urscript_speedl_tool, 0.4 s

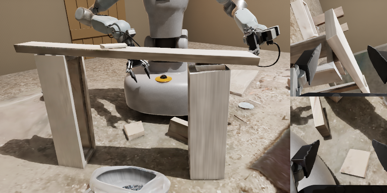R -26 334 979, 37 80 -48, -82 4 -57, 76. L 389 148 788, -55 0 -84, -30 -93 19, 67. Camera 643, -2 40 92, 100 5 0

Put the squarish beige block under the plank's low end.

speedl(in_tool([-0.002, -0.053, 0.106, 0.07, -0.14, -0.12]), a=5) # right
rq_move(46) # right
speedl(in_tool([-0.021, -0.013, 0.019, -0.04, 0.07, -0.28]), a=5) # left
rq_move(74) # left
